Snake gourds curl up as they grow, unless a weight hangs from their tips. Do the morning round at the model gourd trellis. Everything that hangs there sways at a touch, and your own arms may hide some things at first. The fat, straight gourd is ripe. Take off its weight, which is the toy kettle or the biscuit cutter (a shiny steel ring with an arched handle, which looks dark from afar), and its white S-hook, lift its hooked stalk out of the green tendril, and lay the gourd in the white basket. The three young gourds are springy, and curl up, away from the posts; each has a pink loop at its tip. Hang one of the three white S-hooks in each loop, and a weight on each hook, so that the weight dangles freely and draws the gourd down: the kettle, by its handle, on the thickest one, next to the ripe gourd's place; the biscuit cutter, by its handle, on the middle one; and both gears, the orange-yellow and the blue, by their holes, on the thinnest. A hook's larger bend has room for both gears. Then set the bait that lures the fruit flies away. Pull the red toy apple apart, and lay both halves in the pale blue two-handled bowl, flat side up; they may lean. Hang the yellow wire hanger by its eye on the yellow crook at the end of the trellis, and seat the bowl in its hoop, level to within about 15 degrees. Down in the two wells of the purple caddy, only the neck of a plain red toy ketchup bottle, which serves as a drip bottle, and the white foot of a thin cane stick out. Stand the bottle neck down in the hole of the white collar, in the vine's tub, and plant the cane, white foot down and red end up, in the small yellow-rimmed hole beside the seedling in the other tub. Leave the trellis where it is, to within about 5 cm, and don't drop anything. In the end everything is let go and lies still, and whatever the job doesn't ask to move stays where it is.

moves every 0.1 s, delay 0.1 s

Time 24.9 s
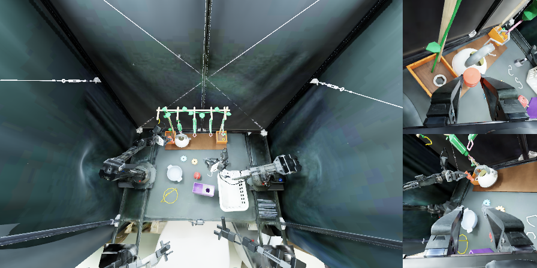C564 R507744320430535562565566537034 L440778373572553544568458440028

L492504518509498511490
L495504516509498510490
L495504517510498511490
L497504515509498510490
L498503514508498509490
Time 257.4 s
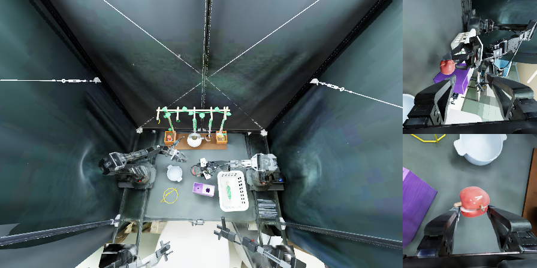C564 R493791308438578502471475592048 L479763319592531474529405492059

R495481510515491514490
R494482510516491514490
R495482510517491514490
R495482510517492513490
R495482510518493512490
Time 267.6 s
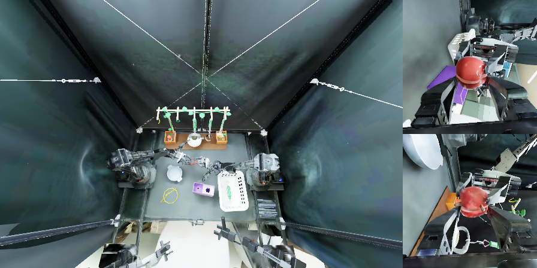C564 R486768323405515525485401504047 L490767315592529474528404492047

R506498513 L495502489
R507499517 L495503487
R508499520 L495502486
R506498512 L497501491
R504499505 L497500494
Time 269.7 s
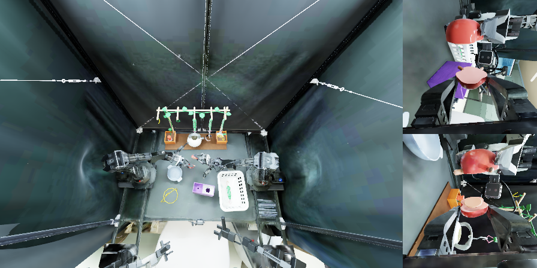C564 R487770329405520526483402513047 L485766308591534475530406483047

R481507487480500496490 L465505487519505510490
R481506487480501495490 L465506489520505510490
R480507487480501495490 L465507491521504510490
R480506487481502495490 L465507491521504510490
R480506487481502495490 L466508491522505510490
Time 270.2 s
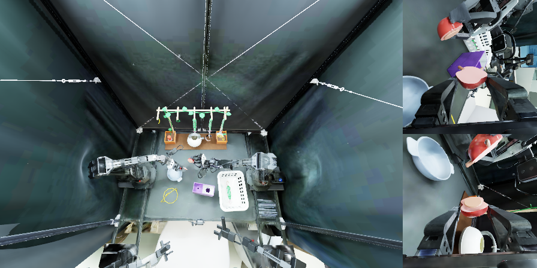C564 R480775324408534520477413544047 L470765302584552481540419456047

R480505487481503495490 L467507493522505509490
R480505487481504494490 L467508494523505509490
R480505487481504494490 L469503494523505508490
R480504486481505494490 L471499494524506508490
R480505487482506494490 L470500495524506508490
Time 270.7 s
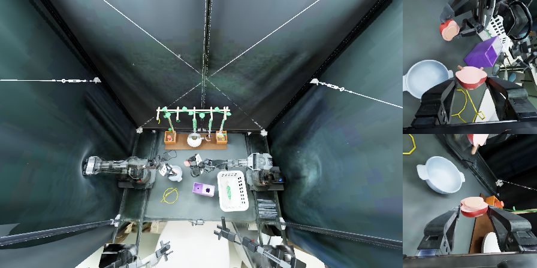C564 R473780319414548514474434570047 L455766297575566492545441433047

R480505486482506494490 L471499495524506508490
R480503486481507494490 L471499495523505508490
R480502486482508493490 L471498494523505508490
R480503486484508493490 L471498494523505508490
R480504486486507493490 L471498494523505508490
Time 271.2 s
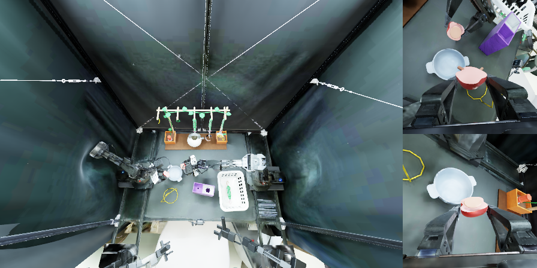C564 R466784314420560508479459589047 L442766293566574507544468416047

R479502487486508493490 L472498494523504507490
R480500488486509494490 L474499494521503507490
R485498491491506496490 L484498495516502504490
R485497490491506497490 L495498499509500501490
R484497489490507496490 L501498501505498499490
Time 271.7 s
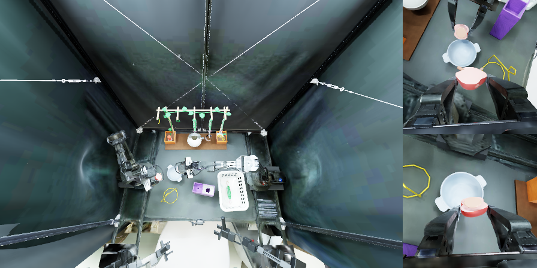C564 R460789310429571505489482598047 L429766290559578522538497408047

R485496490491506497490 L503499501503498499490
R487495491493505498490 L504499500
R488493492494504499490 L504499499
R489494492495504499490 L504499499
R489493492495503499490 L504500499
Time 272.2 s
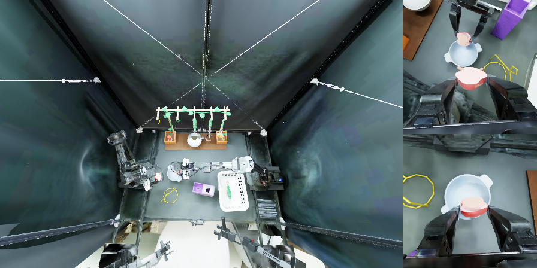C564 R456791307434575503498495600047 L429766291559577523539497408047

R489493492495503499490 L504500499
R492492495497502500490 L504500499
R495490496 L504501501
R497488498 L503502503502498499490
R497489498 L503502502
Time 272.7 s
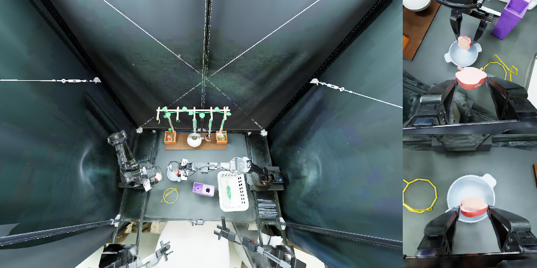C564 R454793306437578502503500600047 L429766291559577523539497408047

R497488498 L503502502502498499490
R497488498 L503502502502498499490
R497488498 L503502502503498499490
R497488498 L503502502503498499490
R497488498 L503502501
R497488498 L503502502
R497489498 L504502502
R497490499 L504502502
R498492500 L503502501
R498493500 L503502501
R498493500 L503502501
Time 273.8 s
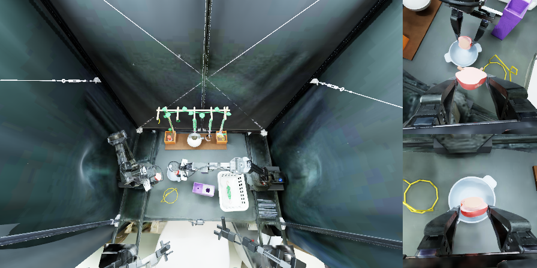C564 R454792305436577501502500600047 L429766291559577523539497408047

R499494500 L504502502
R499495501 L503502501
R499495500 L503502501
R499495500 L503502501
R500496500 L504502501
R499495500 L504502501
R499496500 L503502502
R499497500 L503502502503499499490
R499497501 L503502501
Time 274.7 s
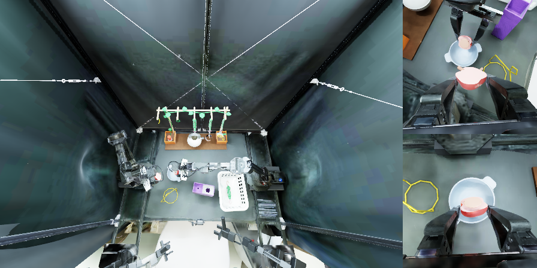C564 R454791305436577501502500600047 L429766291559577523539497408047

R499497501 L504502502
L504502502
R500498500 L503502502
L503502502503499499490
L503502502
L503502502503499499490
L503502502
R496511500 L503502501
R491522497500500499490 L503502501
R488530498 L504502502502498499490
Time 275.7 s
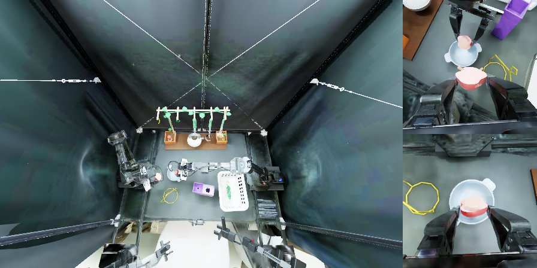C564 R452790305434575502502500600047 L429766291559577523539497408047

R489537497500500497490 L504502502502498499490
R490536498 L503502502503499499490
R491535500 L503502502503498499490
R496535501500501497490 L503502502503499499490
R501534501499501496490 L503502502503499499490
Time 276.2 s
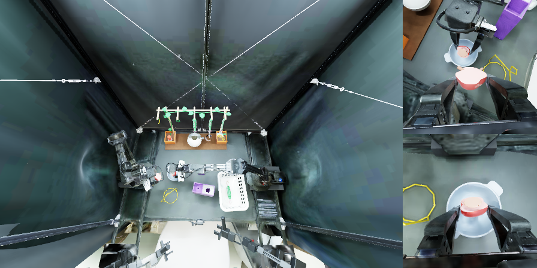C564 R447799305435576502502499600047 L429766291559577523539497408047

R503529500499500496490 L503502502503498499490
R503527500 L503502502503498499490
R503526501 L504502502
R503524501 L503502501
R501513502500501499490 L503502501
